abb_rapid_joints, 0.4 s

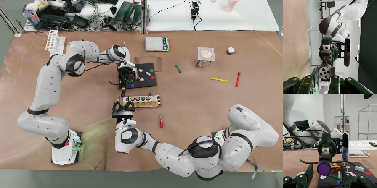R joints 133 73 -58 -91 -40 122 126, 242 145 169, 100 2 -1, 2 -100 1, 56. L joints -14 59 -24 -81 -29 62 52, 274 149 170, -100 -3 0, 0 0 100, 29. Camera -300 28 1286, 45 0 -89, 0 -100 0
T_ROB_R: MoveAbsJ [133.2,72.6,-57.9,-91.1,-39.6,122.3,125.9], vmax, fine, tool0;
T_ROB_R: g_MoveTo 56.1;
T_ROB_L: MoveAbsJ [-13.8,58.5,-24.2,-81.2,-28.6,62.1,51.6], vmax, fine, tool0;
T_ROB_L: g_MoveTo 28.6;

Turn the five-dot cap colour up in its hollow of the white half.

T_ROB_R: MoveAbsJ [132.7,73.1,-57.8,-90.3,-40.4,122.3,126.1], vmax, fine, tool0;
T_ROB_R: g_MoveTo 55.6;
T_ROB_L: g_MoveTo 0.2;
